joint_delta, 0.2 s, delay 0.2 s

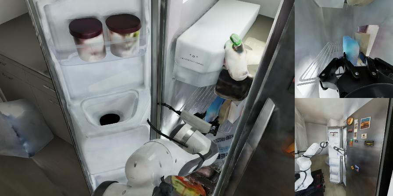R joints 27 40 -26 -86 -151 153 -11, 879 65 46, 99 -14 -7, -14 -99 0, 52. Camera 41 -87 905, 63 38 -68, 51 -86 0

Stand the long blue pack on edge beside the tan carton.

R488495501497471505521460
